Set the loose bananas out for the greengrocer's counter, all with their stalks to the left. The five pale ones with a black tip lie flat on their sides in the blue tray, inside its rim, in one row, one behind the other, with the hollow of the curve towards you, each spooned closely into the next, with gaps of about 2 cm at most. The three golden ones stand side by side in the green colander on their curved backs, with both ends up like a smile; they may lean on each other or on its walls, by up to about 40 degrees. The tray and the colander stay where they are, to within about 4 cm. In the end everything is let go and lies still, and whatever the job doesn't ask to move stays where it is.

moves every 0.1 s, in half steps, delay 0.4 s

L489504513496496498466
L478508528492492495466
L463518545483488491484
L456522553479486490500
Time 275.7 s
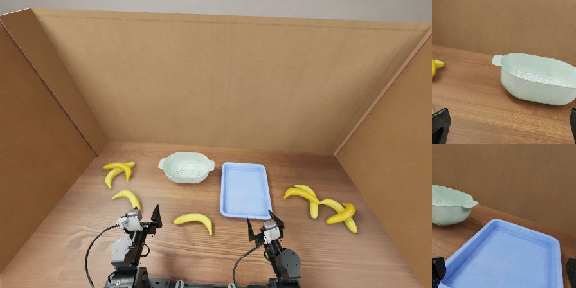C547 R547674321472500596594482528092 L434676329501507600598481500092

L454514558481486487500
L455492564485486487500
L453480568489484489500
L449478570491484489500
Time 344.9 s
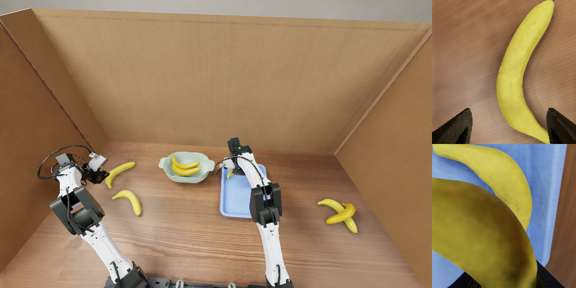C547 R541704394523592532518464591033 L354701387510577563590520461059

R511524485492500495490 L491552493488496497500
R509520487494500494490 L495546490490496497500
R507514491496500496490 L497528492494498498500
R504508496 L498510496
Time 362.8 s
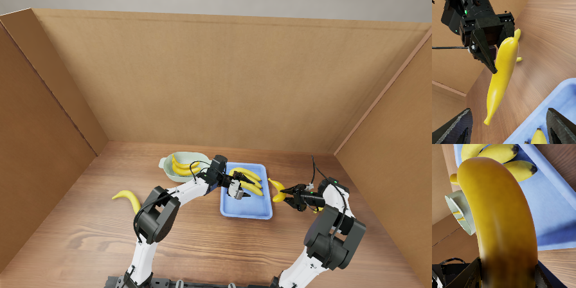C547 R578687350429555544520575437035 L546675348595523480470576442058

R454480495505494520490 L500478474502508494500
R458480495505494518490 L500482476500508496500
R458482495505494518490 L500484476498508498500
R463484493505496518490 L498486478498506498500
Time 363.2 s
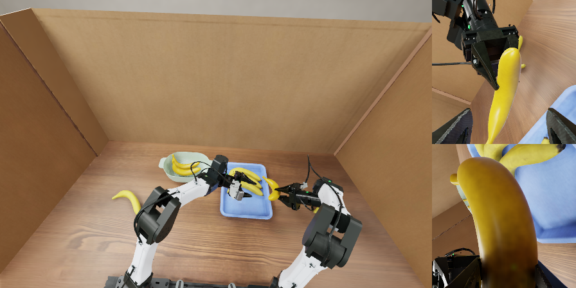C547 R572685350423547543514579440035 L547673346595520477470578445058

R465488493503496516490 L499486482498506496500
R469488492503496514490 L499486484498506496500
R471490492503496512490 L497488484496504498500
R473492492503496510490 L495490484496504500500
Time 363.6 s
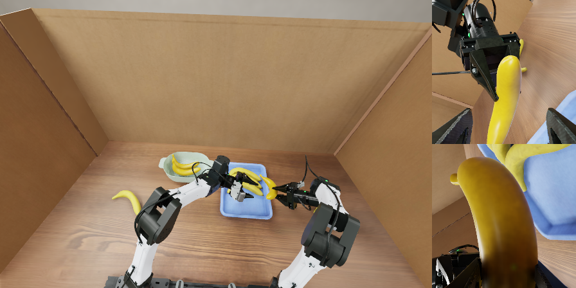C547 R569684351420543543512580442035 L549673345595520476470579446058

R475492492501498510490 L495490486496504498500
R475494492501498510490 L493490488
R477492490501498510490 L493490488
R481490493501498508490 L493492486
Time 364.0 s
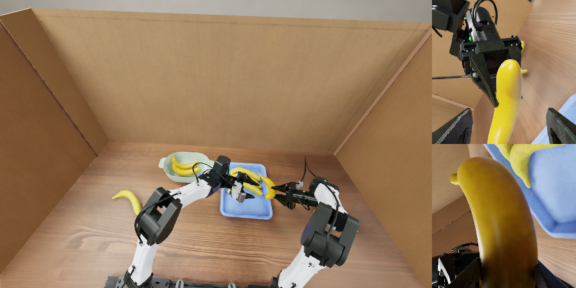C547 R568683351419541543510581442035 L549672344595519476471579447058

R490488497 L493494488
R494490498 L493494490
R498492498 L496492494
R498494498 L498490496
